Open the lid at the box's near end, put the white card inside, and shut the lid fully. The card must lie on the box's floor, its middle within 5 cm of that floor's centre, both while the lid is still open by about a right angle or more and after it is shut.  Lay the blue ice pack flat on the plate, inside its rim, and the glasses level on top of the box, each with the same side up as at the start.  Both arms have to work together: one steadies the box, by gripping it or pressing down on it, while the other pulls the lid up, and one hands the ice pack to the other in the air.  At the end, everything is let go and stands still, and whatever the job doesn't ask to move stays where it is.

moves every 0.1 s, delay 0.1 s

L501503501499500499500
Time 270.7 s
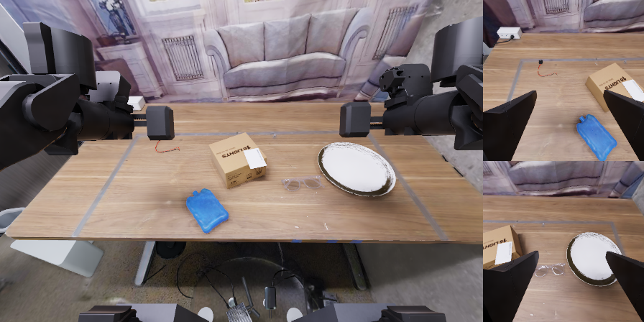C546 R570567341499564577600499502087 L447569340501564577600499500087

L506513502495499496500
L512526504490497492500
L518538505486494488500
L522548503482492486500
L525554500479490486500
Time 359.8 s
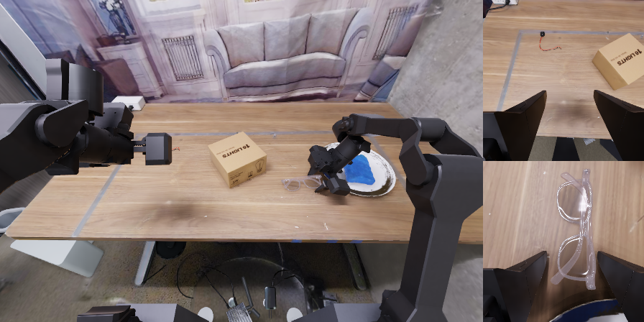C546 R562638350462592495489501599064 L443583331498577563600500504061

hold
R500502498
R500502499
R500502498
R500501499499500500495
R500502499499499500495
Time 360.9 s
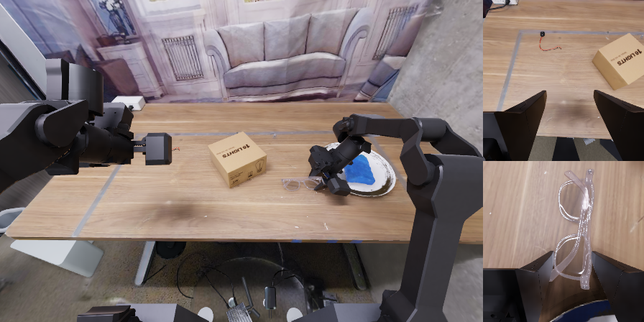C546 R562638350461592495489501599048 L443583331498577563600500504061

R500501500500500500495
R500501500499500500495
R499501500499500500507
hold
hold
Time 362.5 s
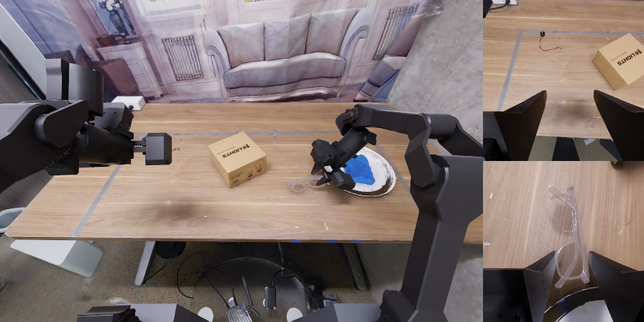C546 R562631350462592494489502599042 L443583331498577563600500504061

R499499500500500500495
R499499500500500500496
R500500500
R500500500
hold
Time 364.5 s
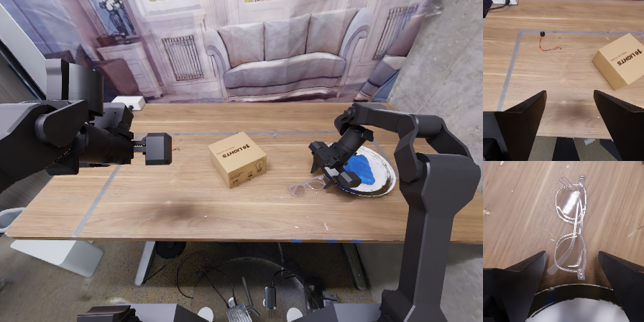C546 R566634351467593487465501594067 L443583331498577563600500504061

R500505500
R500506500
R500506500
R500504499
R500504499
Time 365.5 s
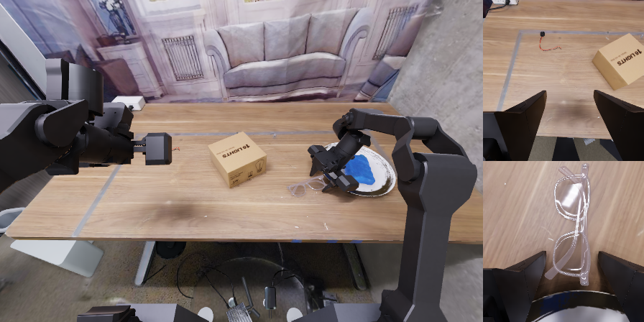C546 R566638351467593487465501594066 L443582331498577563600500504061

R500501500500500500494
hold
hold
hold
hold
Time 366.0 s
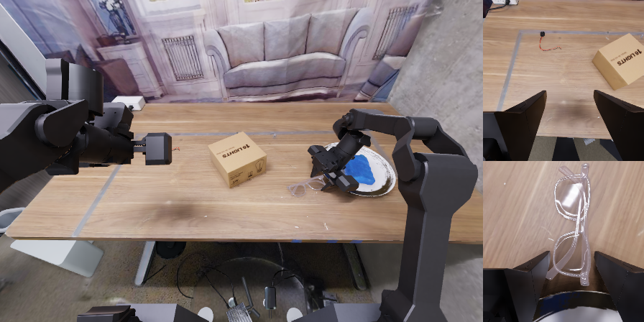C546 R566638351467593487465501594057 L443582331498577563600500504061

hold
R500501499499500500495
R500501499499500500495
R500500500500500500493
R500501500500500500493
R500501499499500500493
R500500499500500500495
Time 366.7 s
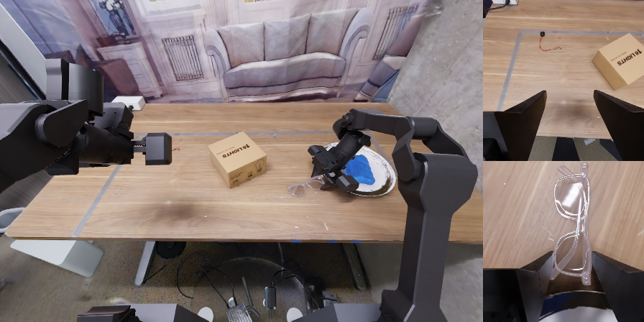C546 R566638351467593487465501594047 L443582331498577563600500504061

hold
hold
R500501500499500500506
hold
hold
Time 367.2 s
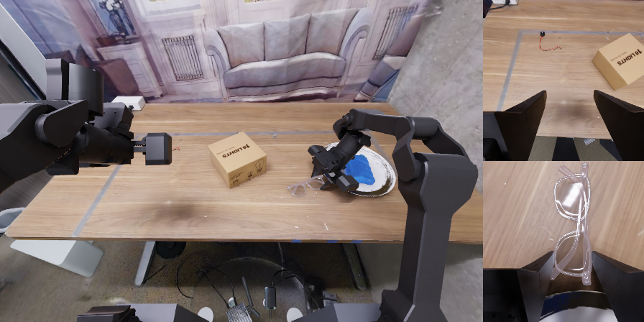C546 R566638351467593487465501594046 L443583331498577563600500504061

hold
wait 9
R500494500
R500489500
R500486500
R500484500
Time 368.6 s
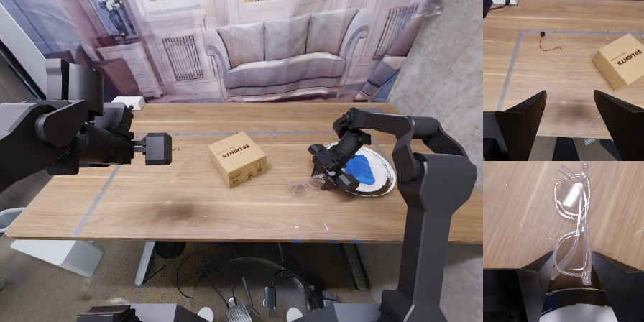C546 R566636351467593486465501594046 L443582331498577563600500504061

R500490500
R499496500
hold
R500498500
R500498501
R501498501
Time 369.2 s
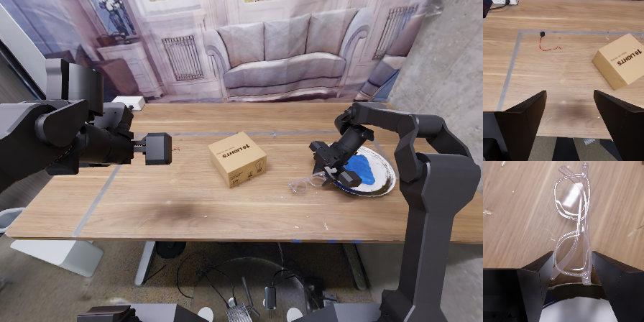C546 R566633351467593486465501594046 L443582331498577563600500504061

hold
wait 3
R497496501500502500500
R491489502500506500500
R483478504501511500500
R475468505501514500500
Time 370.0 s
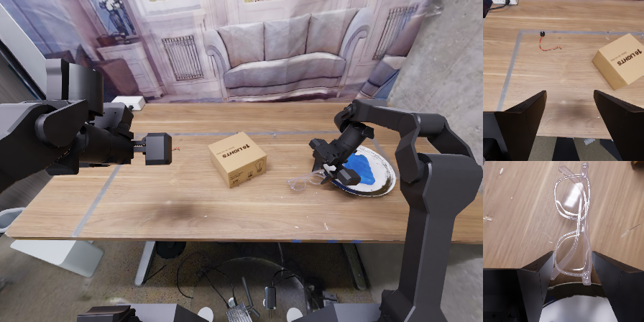C546 R565631351467594488468501595046 L443583331498577563600500504061

R471461504501517501500
R468458501500519503500
R468460499500518504500
R472464497499516504500
R478471496499512503500
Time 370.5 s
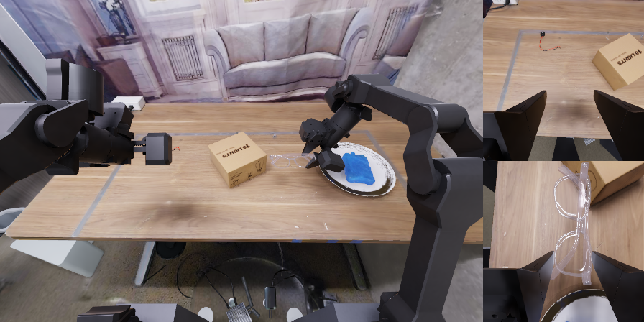C546 R549610353462593500500500600046 L443583331498577563600500504061

R486481497500508502500
R495493499500503501500
hold
hold
hold
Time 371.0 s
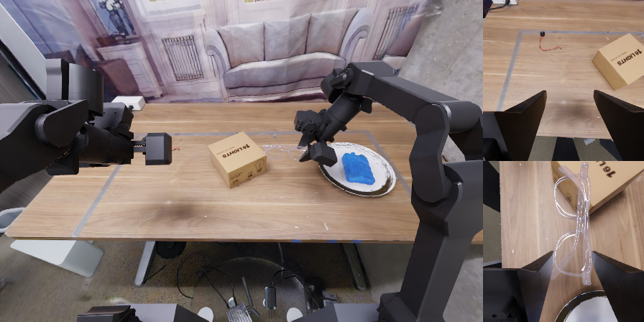C546 R544604352461592503509500600046 L443583331498577563600500504061

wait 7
R499500500
R496501502499503499500
R491502505499506498500
R486503509498508498500
R482503511498510497500
R478504511498512497500
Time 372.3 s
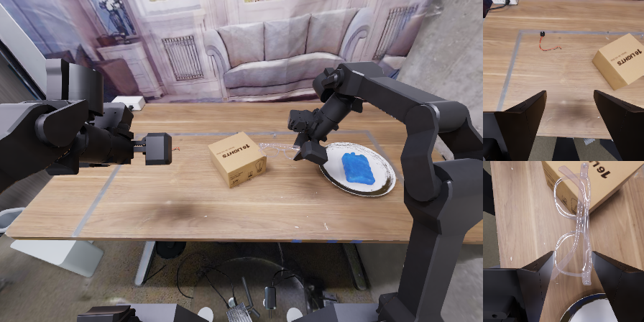C546 R540605354463593505517502599046 L443583331498577563600500504061

R474505512499514497500
R470505513499515498500
R468505513500516498500
R466504512500516498500
R466504511500517499500
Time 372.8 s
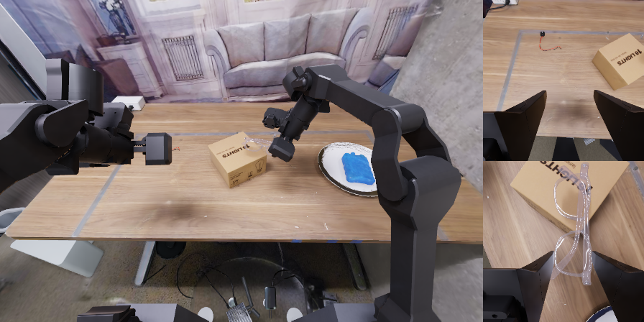C546 R526608360470595512541502591046 L443583331498577563600500504061

R466502509501516501500
R467503508501515501500
R468502506501514502500
R472502504501513502500
R477501503501511502500
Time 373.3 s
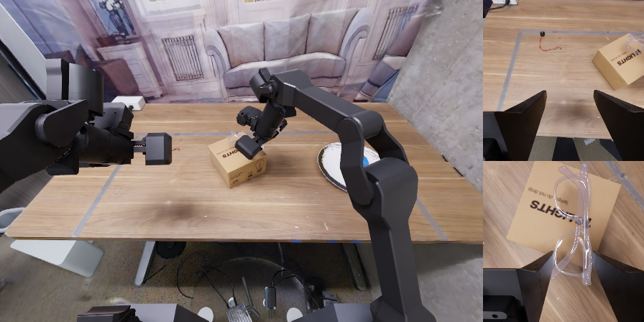C546 R509609364474594521563500577046 L443583331498577563600500504061

R483501502501508501500
R491500502501505501500
R496500501
hold
hold
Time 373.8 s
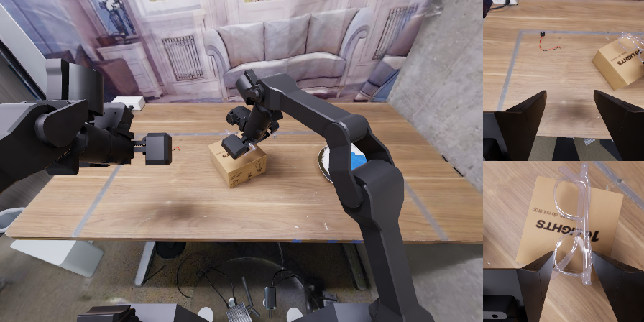C546 R503610365475594525571500571046 L443583331498577563600500504061

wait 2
R500503500
R501504501
R501505500
R500504500
R499504500
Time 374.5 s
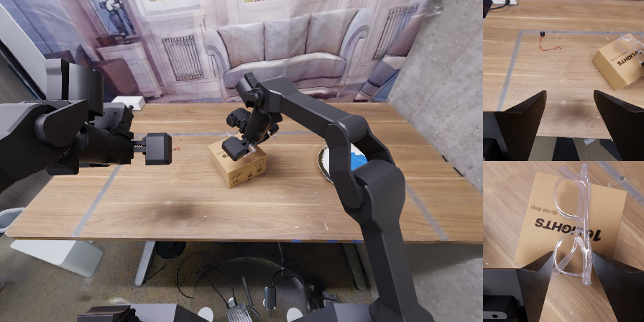C546 R503611365475594524571500571046 L443583331498577563600500504061

R500504501
R501505500
R500504500
R499505500
R500504500
